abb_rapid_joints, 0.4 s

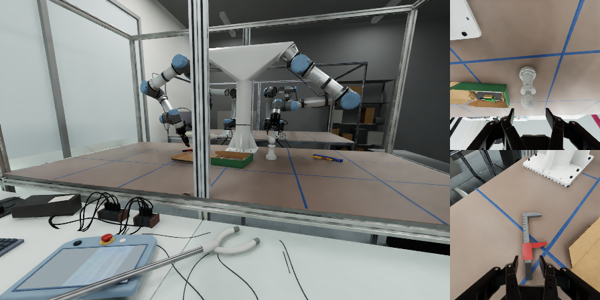R joints 25 -111 110 -35 125 -54, 176 -448 53, -26 25 -93, 75 66 -3, 50. L joints 10 -83 -137 -94 -39 88, 247 263 180, 67 -8 -74, 10 99 -1, 75. Camera 1688 256 341, -95 -23 -20, -24 97 0
T_ROB_R: MoveAbsJ [25.4,-111.0,110.0,-35.1,125.4,-53.7], vmax, fine, tool0;
T_ROB_R: g_MoveTo 49.9;
T_ROB_L: MoveAbsJ [10.1,-83.2,-137.0,-93.7,-39.1,87.5], vmax, fine, tool0;
T_ROB_L: g_MoveTo 74.6;

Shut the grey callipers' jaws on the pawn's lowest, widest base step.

T_ROB_R: MoveAbsJ [26.5,-111.1,109.1,-33.4,127.0,-58.0], vmax, fine, tool0;
